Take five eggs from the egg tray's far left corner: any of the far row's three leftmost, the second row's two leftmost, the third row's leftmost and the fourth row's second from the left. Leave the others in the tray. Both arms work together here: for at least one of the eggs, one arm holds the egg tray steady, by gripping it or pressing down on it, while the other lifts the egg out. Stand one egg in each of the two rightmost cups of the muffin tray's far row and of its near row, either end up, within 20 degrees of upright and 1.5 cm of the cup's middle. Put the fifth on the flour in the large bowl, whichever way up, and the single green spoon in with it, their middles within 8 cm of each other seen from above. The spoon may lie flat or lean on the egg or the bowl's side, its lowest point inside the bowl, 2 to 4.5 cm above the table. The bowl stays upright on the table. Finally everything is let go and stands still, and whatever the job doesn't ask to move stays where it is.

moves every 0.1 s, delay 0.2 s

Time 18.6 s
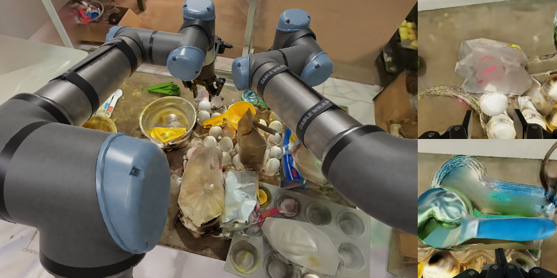C555 R550672403500600500599500485000 L496663405502600507595500468050

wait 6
R500500501
hold
R500501501
R500502501
R500502501
R500503500
R500504500
R500504500
R500505500
R500504500
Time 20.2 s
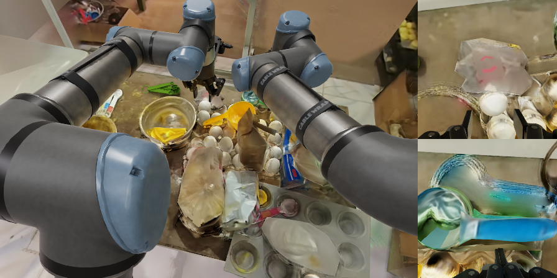C555 R551673403500600500599500485000 L496663405502600507595500467050

R500504500
R500504500
R500505499
R500505499
R500505499
R500505499
R500504499
R500504499
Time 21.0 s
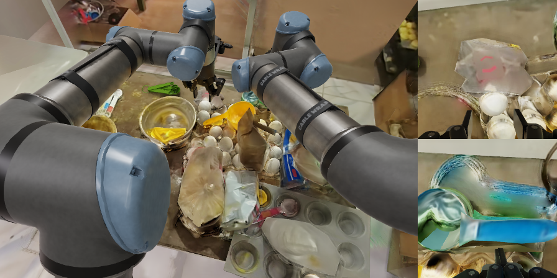C555 R550673403500600501599500485000 L496663405502600507595500468050

R500504499
R501504499
R501504499
R501504499 L501505500
R500504499 L503511501500499500500
R500504499 L503517501500498500500
R500504499 L503523501499497499500
R501504499 L503524500499497500500
R501504499 L502523500
R501504499 L502520500
R500504499 L501517500
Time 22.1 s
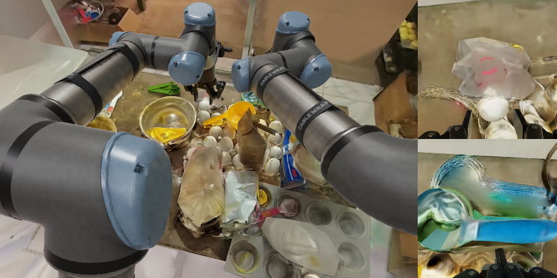C555 R550673403500600501599500485000 L496668405502600506595500470050

R501504499 L501513500
R500504499 L501510500
R501504499 L501507499500500500460
R501503499 L501505499500500500460
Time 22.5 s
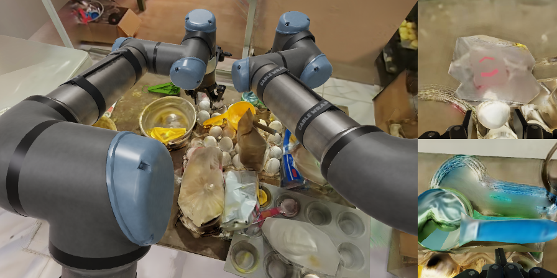C555 R550673403500600501599500485000 L496671405502600506596500471050

R501503499 L501504499500500500460
R500503499 L501503500
R501503499 L501502500500500500465
R501503499 L501502500500500500465
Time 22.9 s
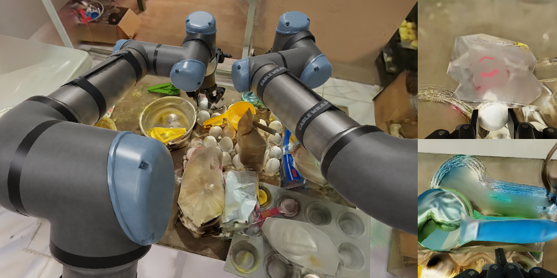C555 R550673403500600501599500485000 L496672405502600506596500471036

R501503499 L500500500500500500465
R501504499 L501497500
R500504499 L501489499
R500504499 L501482499
R500504499 L501468500
R501504499 L501455501
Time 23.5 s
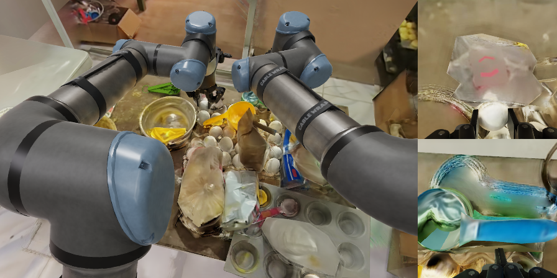C555 R550673403500600501599500485000 L496672405502600506596500471036

R501504499 L501449501
R501504499 L500447501
R501504499 L500452500
R501504499 L500458500
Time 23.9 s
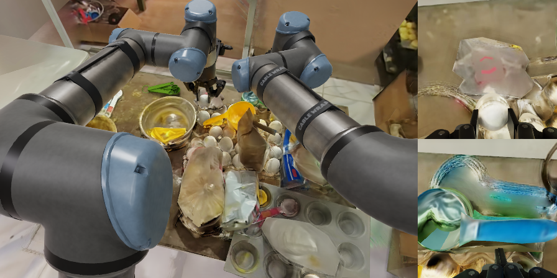C555 R550673403500600501599500485000 L496663405502600506596500471035

R500504499 L500468500
R500504499 L500475500
R500504499 L500483500
R501504499 L500489501
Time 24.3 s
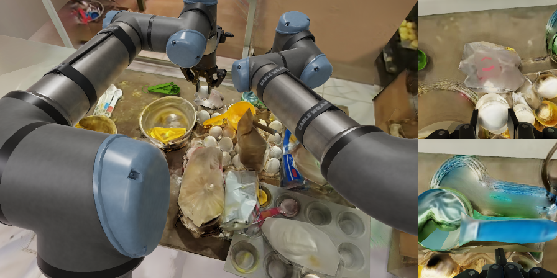C555 R550673403500600501599500485000 L496653405502600506596500471035

R501504499 L501493501
R501504499 L501495501
R501504499 L501496501
R501504499 L500497500
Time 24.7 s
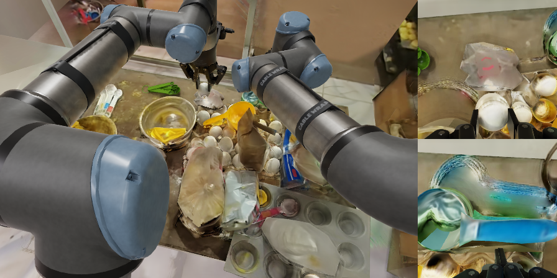C555 R550673403500600501599500485000 L496651405502600506596500471035

R501504499 L500497500
R500504499 L500498500
R500504499 L500498500
R500504499
R501504499
R501497499 L498493497
R501490499 L496488494
R500470499499503500500 L486483477
R499451500499505500500 L476479462
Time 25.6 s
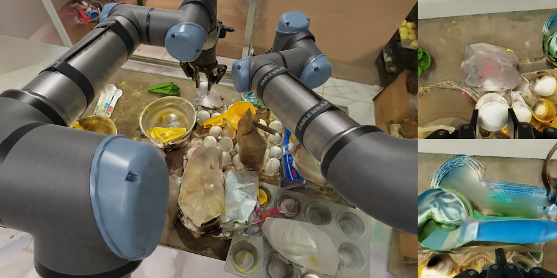C555 R550673403500600500599500485000 L496649405502600506596500471035

R485436499500517500500 L462480440
R472430497500528500500 L452481423
R453437494500540500540 L445485410
R439446491500549500540 L440489402
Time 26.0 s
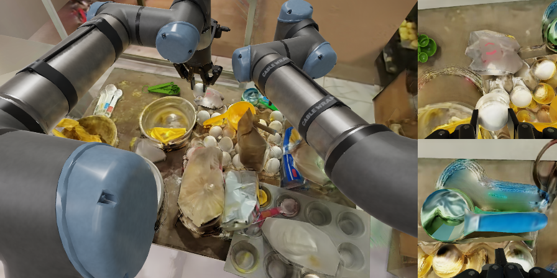C555 R550664403500600499598500479000 L491645397502600506596500471035

R430460490500555500540 L438493398
R425470489500559500540 L437495396
R423480488500561499540 L436499395
R422486488500561499526 L436502395
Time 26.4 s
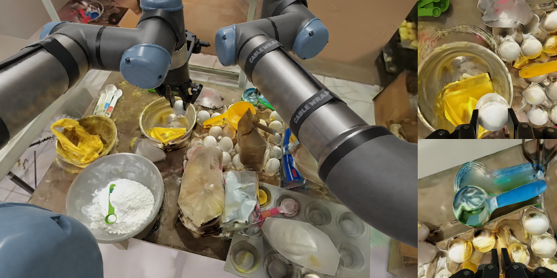C555 R537651401500600499583500445015 L478641374502600506596500471035

R419494487500562499511 L436508395
R416500487500562499509 L437513396
R419511488500556500505 L441524403
R423520488500551500500 L446534409
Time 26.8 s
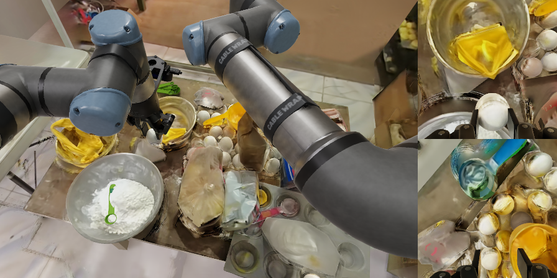C555 R515647397500600499539499408048 L461641345502600506596500471035

R443533491500538500500 L459546430
R460542494500528500500 L470555448
R476543496500517500500 L482553468
R488542497499509500500 L490548481
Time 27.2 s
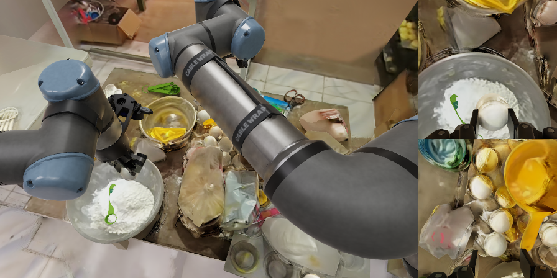C555 R499652394500600500501500400048 L449650325502600507596500471035

R494533498499505500500 L495539490
R497525499 L497532495
R499517500 L498525498
R500511500 L499520499
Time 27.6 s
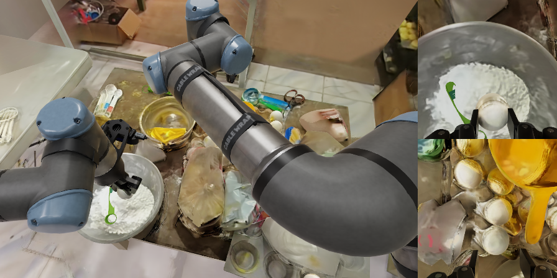C555 R496661394500600499493499400048 L447661321502600507596500471035

R500507500 L499515499500500499521
R500504500 L500511500500500499521
R500503500 L500508500500500499521
R500502500 L500505500500500500521
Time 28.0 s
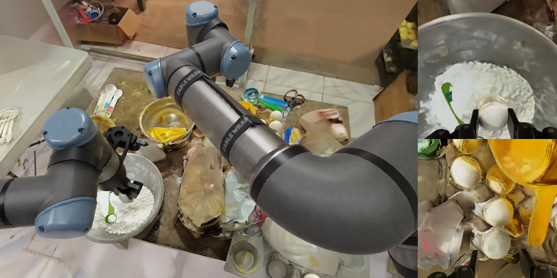C555 R496663394500600499492499400048 L446665320502600507596500471035

R500502500 L500504500500500500518
R500502500 L500503500
L500502499
hold
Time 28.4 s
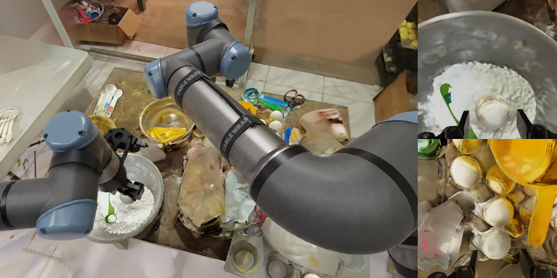C555 R496663394500600499492499400048 L446666320502600507596500470056

hold
hold
hold
hold
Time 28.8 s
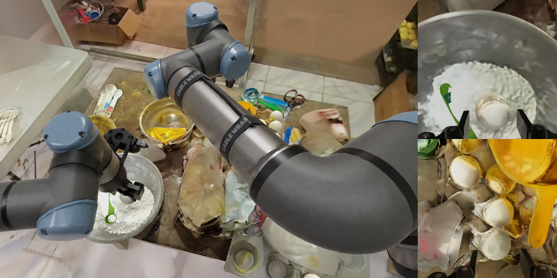C555 R496664394500600499492499400048 L446666320502600507596500470056

R500505500501500502500 L500494500
R499510501501501503500 L500487500
R499516501502502505500 L500465500
R500518501502503507500 L499445501
R500518501502503506500 L492426499500500500532
R500517500501502505500 L484412496500500500532
R500515500501501503500 L474418493500500500532
